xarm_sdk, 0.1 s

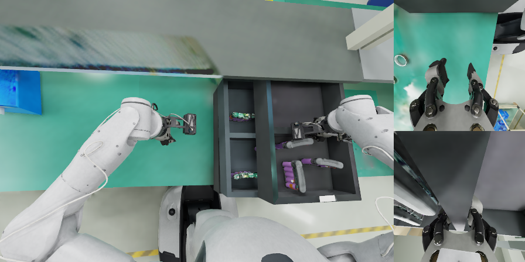R 401 -374 316, -8 -16 -98, 100 -1 -8, 29. L 396 210 313, -1 -39 -92, -100 2 0, 43. Camera 299 204 994, 15 -13 -98, -2 -99 12
right.set_servo_cartesian([401.2, -373.8, 316.2, -175.5, 9.3, 89.9])
right.set_gripper_position(208)
left.set_servo_cartesian([395.9, 210.4, 313.3, -180.0, -22.8, -91.2])
left.set_gripper_position(306)

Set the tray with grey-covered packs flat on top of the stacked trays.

right.set_servo_cartesian([400.7, -322.1, 317.1, -175.1, 10.0, 90.0])
right.set_gripper_position(0)
left.set_servo_cartesian([395.9, 210.3, 313.4, -180.0, -22.7, -91.2])
left.set_gripper_position(312)
